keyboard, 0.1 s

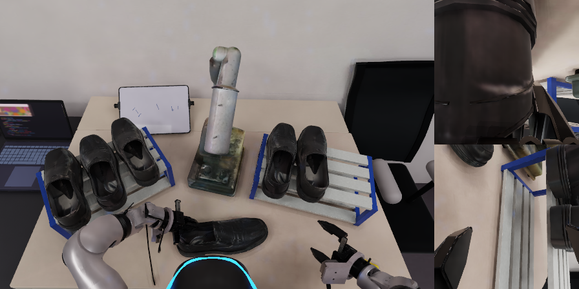R 289 706 229, -53 42 74, 6 -85 52, 86. L -50 770 282, 72 68 9, -18 6 98, 7. Camera 837, 2 79 61, 100 -2 0

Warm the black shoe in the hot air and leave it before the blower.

L> d9 r2 s10 k1 q4 x7
